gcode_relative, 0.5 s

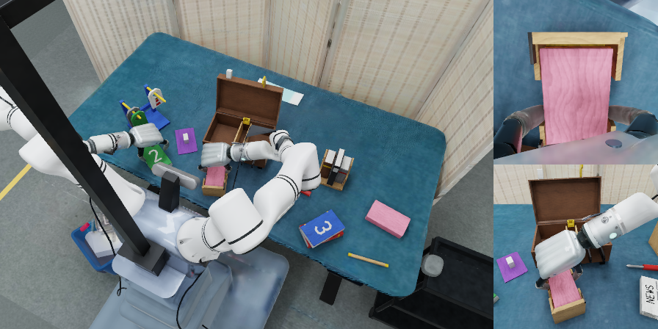R 317 28 51, -1 -1 -100, -35 94 -1, 63, tips -4 84 135, -14 137 153, -15 87 76, -34 78 72, -51 80 66. L 285 270 47, -8 -15 -99, 88 -47 0, 74, tips 5 77 139, 18 142 151, 21 87 84, 37 78 73, 54 80 67. Camera -237 -341 1155, 48 22 -85, 42 -91 1

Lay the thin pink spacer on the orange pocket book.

T1 G91 G1 X0.4 Y0.4 Z0.4 A-0.1 B0.1 C-0.2 S80.9
T1 M100 (thumb) -0.3 -2.9 2.3
T1 M100 (index) 0.4 3.9 0.0
T2 G91 G1 X0.0 Y0.0 Z0.0 A0.0 B0.0 C0.0 S101.6
T2 M100 (thumb) 1.0 -9.8 5.2
T2 M100 (index) -2.1 10.8 -1.4
